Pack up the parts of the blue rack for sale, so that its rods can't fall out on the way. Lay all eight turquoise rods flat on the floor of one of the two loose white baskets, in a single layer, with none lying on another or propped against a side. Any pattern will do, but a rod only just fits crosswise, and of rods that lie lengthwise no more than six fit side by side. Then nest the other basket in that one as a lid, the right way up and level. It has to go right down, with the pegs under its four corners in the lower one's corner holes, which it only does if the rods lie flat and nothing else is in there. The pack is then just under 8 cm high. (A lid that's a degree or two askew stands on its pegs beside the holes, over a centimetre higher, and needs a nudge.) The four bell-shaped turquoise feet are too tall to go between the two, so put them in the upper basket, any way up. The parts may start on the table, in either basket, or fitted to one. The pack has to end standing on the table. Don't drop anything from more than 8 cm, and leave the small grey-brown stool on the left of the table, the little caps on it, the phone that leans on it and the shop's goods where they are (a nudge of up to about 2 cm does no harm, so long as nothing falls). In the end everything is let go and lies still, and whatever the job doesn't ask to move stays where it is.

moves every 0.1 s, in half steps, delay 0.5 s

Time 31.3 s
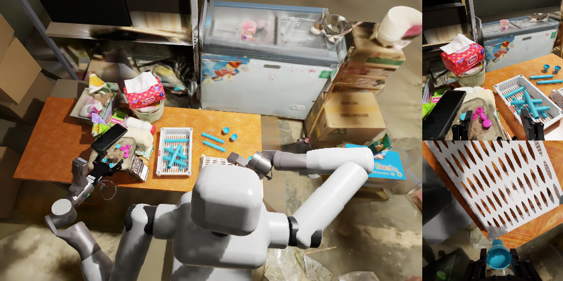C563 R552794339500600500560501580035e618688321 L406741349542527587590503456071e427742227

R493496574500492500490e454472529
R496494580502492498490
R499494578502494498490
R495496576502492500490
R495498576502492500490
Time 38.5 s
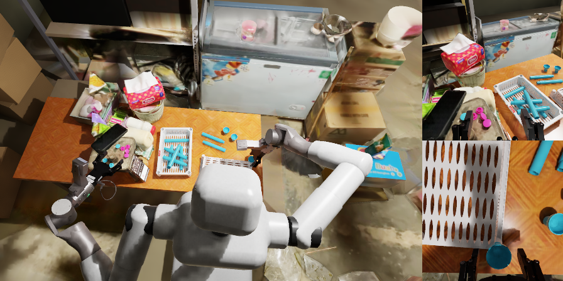C563 R557803371474597501503500600052e620695321 L406741349542527587590503456071e427742227

R500490502
R498482500
R498456502
R498436502
R498452506
R498480504
hold
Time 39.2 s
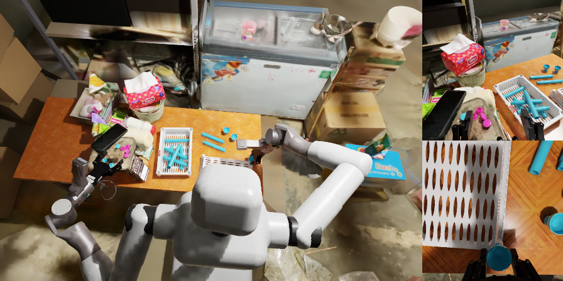C563 R557803371474597500504501600035e620695320 L406741349542527587590503456071e427742227

hold
hold
hold
hold
hold
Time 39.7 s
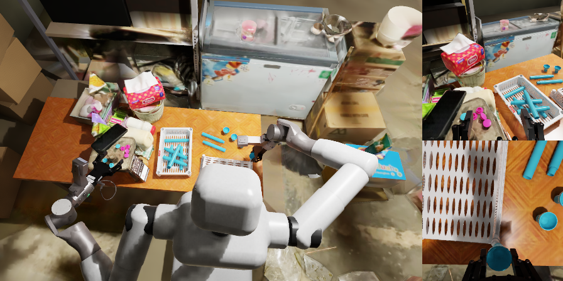C563 R557794372474597501504500600035e621691319 L406741349542527587590503456071e427742227

R499500516500506500490
R496498534500510500490
R492496558502516500490
R489496569502520500490
R491498576500520500490
R489498575500520500490
R489498575500522498490
R489498573502522500490
R490500551502514500490
R492500552500516500490
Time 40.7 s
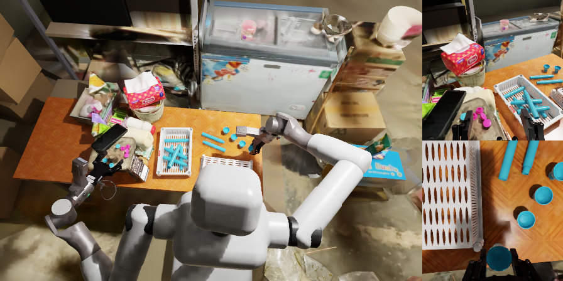C563 R556793383474597504517501599035e617692323 L406741349542527587590503456071e427742227

R489498565500520500490
R487496575500520500490
R488500551500514500490
R491520545502514500490
R492540552500516500490
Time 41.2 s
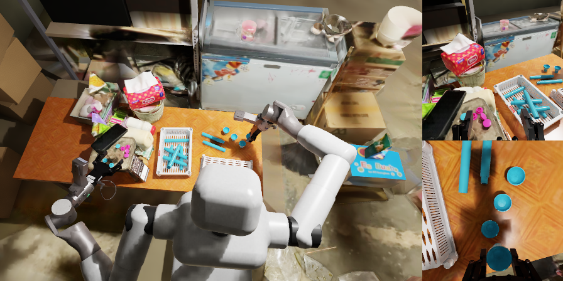C563 R554792401476597509536501593035e606696331 L406741349542527587590503456071e427742227

R490546553500516500490
R490558529500508500490
R493564508
R498562498
R500548498
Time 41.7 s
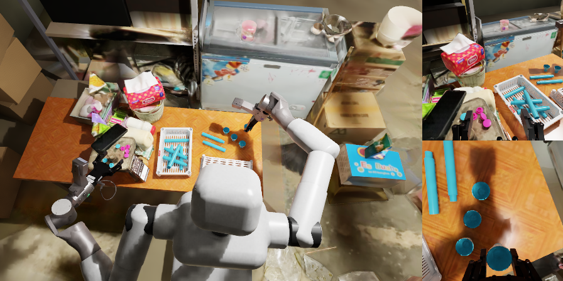C563 R552795416478597513550500587035e595701336 L406741349542527587590503456071e427742227

R498532498
R498524498
R498514500500500500514
R498506500500500500512
R498502500500500500508
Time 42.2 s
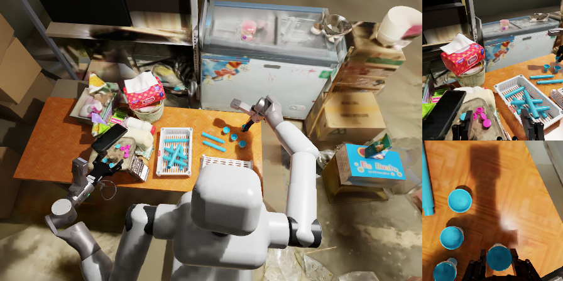C563 R551806420478597514553500585035e584710339 L406741349542527587590503456071e427742227

hold
hold
hold
R498496500
R500488500
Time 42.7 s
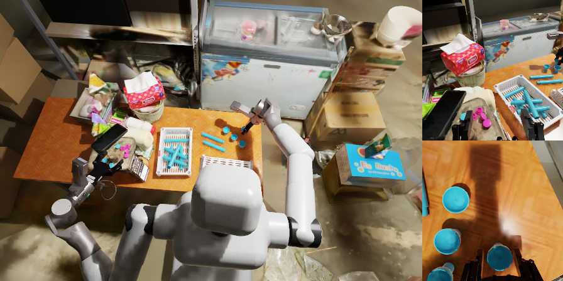C563 R551810420478597513553500585045e582713339 L406741349542527587590503456071e427742227

R502470500
R506456500
R504468502
R502486504
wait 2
R508494501e508494499
R526480502504496504500e530482494
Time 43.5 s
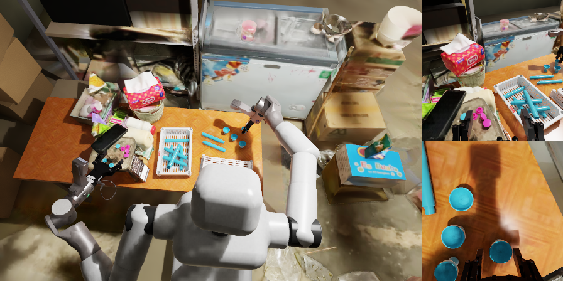C563 R551804420478597513553500585045e586709339 L406741349542527587590503456071e427742227

R550462501507490509500e561466486
R575446493511490511500e586452474
R580434479513490515500e603442457
R577428461513488521500e610440442
R566424446512490527500e607444427
R551426433512492529500e600450417
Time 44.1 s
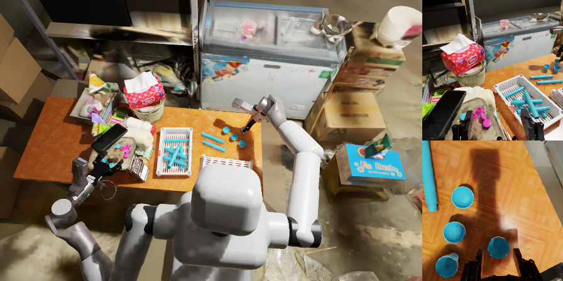C563 R555801420474595515550500587045e593705336 L406741349542527587590503456071e427742227

R531428428512494531500e586460414
R515436433512494529500e570472419
R504448446510496523500e551484435
R500466466505498514500e529492458
R499484486502500506500e511496483
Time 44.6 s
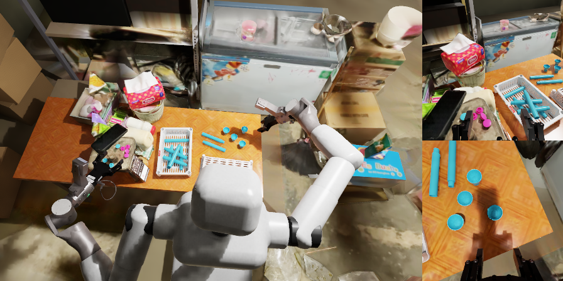C563 R570785411455587521541499591045e614694325 L406741349542527587590503456071e427742227

R498496498
hold
hold
hold
L502500504e500502502
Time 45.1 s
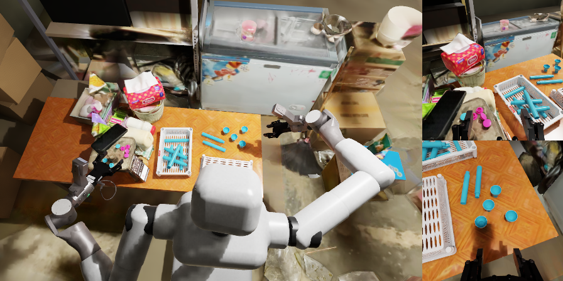C563 R572773398439575525538500593045e628689310 L406741349542527587590503456071e427742227

L503500514500498496500e496504506
L508500531503498490500e491508511
L517498545505498486500e487512517
L522502556503496484500e486516523
L530506564501494480500e484520529
L539508573500496478500e480520535
L547514577496496478500e475522540
L555522578492498477500e473522546
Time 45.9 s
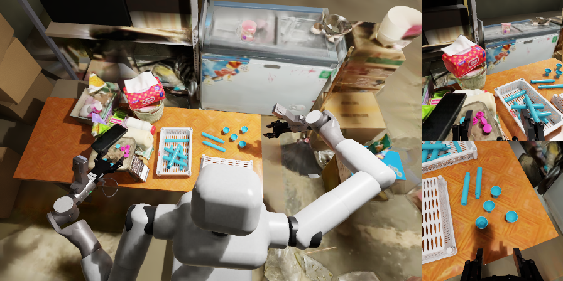C563 R572773398438575525538500592045e628688309 L406741353541524588591499458071e426743229

L569530577487500479500e473520548
L575538573483500483500e472518552
L586546566481500487500e472516554
L594552557477502490500e472514554
L599562541472506496500e472510558
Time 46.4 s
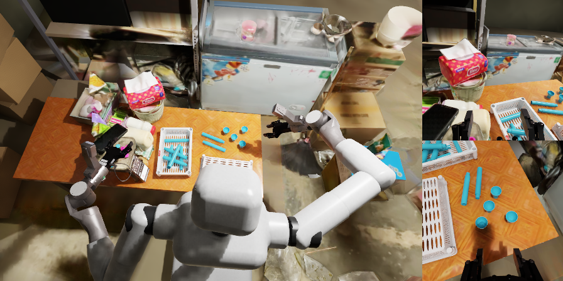C563 R572773398438575525538500593045e628688309 L413744371539519590592482465071e421747237

L598566529472508502500e472508558
L595570515471510508500e472504558
L590572500471510514500e472500556
L579574487471510520500e474498554
L568572479472512524500e476496552
